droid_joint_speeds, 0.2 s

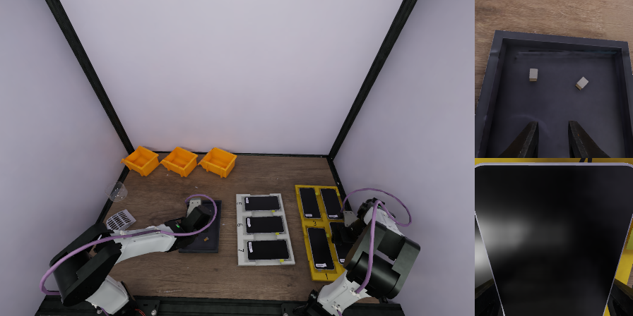R joints -38 98 61 -50 -5 -38, 244 -478 43, 7 4 -100, 0 -100 -4, 76. L joints -44 93 43 -3 -27 -41, 321 111 54, 70 -2 -71, 7 -99 10, 21. Camera -83 -48 859, 69 0 -73, 2 -100 1

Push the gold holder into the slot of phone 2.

[-0.01, 0.00, -0.01, 0.03, -0.02, -0.01, 0.60, 0.01, -0.01, -0.01, -0.02, 0.01, 0.03, 0.75]
